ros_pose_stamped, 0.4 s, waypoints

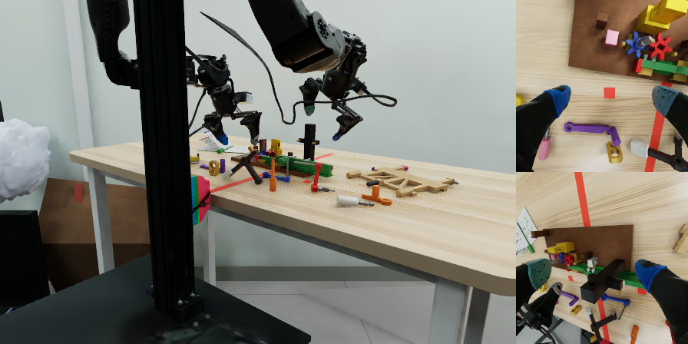R 399 -101 118, 33 44 -84, -15 -85 -51, 94. L 318 102 64, 39 -8 -92, 6 -99 11, 94. Camera -400 -547 230, 75 61 -25, 63 -77 0
right_pose: {position: {x: 0.3988, y: -0.1012, z: 0.1185}, orientation: {x: -0.951, y: 0.116, z: -0.142, w: 0.249}}
right_gripper: {position: 0.0937}
left_pose: {position: {x: 0.3181, y: 0.1022, z: 0.0636}, orientation: {x: 0.978, y: 0.042, z: 0.200, w: 0.047}}
left_gripper: {position: 0.0940}

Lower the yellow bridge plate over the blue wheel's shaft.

right_pose: {position: {x: 0.3987, y: -0.1013, z: 0.1185}, orientation: {x: -0.951, y: 0.115, z: -0.142, w: 0.249}}
right_gripper: {position: 0.0939}
left_pose: {position: {x: 0.2753, y: 0.2002, z: 0.0545}, orientation: {x: 0.954, y: 0.268, z: 0.133, w: -0.030}}
left_gripper: {position: 0.0946}
